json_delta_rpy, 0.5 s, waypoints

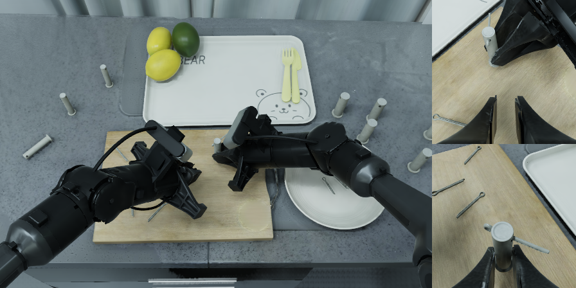R 365 15 63, 27 76 -60, 94 -34 -1, 13. L 302 66 108, 50 -48 -72, -70 -71 -1, 12. Camera 5 11 705, 51 2 -86, 3 -100 -1

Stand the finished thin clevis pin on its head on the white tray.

{"right": {"position": {"x": 83.5, "y": 42.3, "z": 13.7}, "rotation": {"roll": 1.2, "pitch": -1.4, "yaw": -3.8}, "grip": 0.00}, "left": {"position": {"x": -9.9, "y": 63.9, "z": 6.2}, "rotation": {"roll": 0.4, "pitch": 1.9, "yaw": 1.1}}}
